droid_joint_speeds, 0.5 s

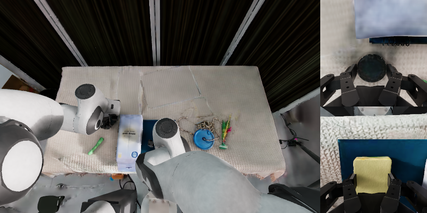R joints 64 12 -23 -154 19 164 155, 325 -4 39, 0 1 -100, -5 100 1, 52. L joints 20 19 -13 -146 16 164 34, 446 281 16, 0 0 -100, -100 -5 0, 55. Camera 185 6 879, 38 2 -93, 6 -100 1

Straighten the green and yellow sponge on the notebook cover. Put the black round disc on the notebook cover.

[-0.02, -0.03, -0.07, -0.01, -0.04, -0.03, -0.06, 0.86, 0.07, -0.12, -0.08, -0.04, -0.08, -0.08, 0.07, 0.82]
